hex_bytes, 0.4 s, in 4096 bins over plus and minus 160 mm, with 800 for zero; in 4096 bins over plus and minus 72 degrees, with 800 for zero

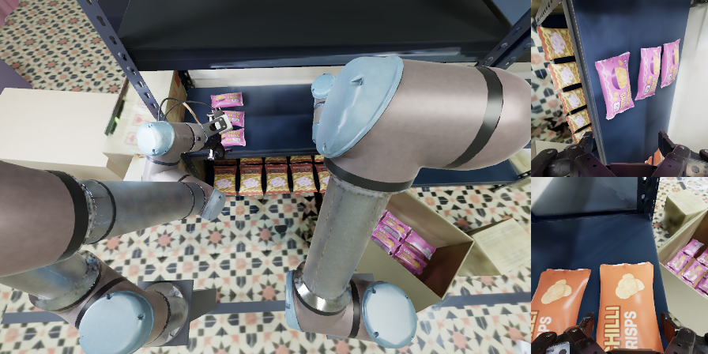R 326 730 543, 49 86 12, 6 10 -99, 86. L -116 638 454, 43 72 54, 3 -61 79, 88. Camera 747, 1 90 43, 100 -1 0

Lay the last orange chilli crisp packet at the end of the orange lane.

8037FF7FC8027FC80303F8098047FE8038057FD00D
